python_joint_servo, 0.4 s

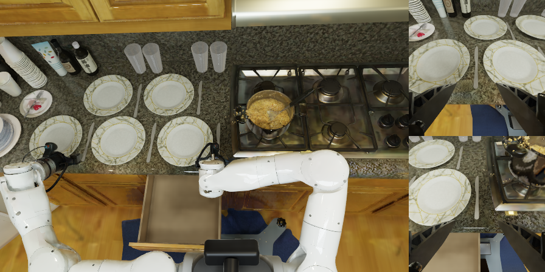R joints 24 -76 -16 -111 168 -11 -78, 432 41 109, 55 -3 -83, -4 -100 0, 83. L joints 24 -3 -29 -56 -49 42 -50, 480 655 97, 64 -3 -77, -4 -100 0, 83. Camera 0 6 1144, 46 7 -88, 0 -100 -8
right.servo_j([0.425, -1.329, -0.277, -1.936, 2.924, -0.199, -1.366])
right.gripper.move(0.083)
left.servo_j([0.425, -0.052, -0.515, -0.971, -0.864, 0.740, -0.873])
left.gripper.move(0.083)

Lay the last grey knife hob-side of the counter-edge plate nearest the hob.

right.servo_j([0.428, -1.327, -0.276, -1.937, 2.923, -0.199, -1.366])
right.gripper.move(0.084)
left.gripper.move(0.084)
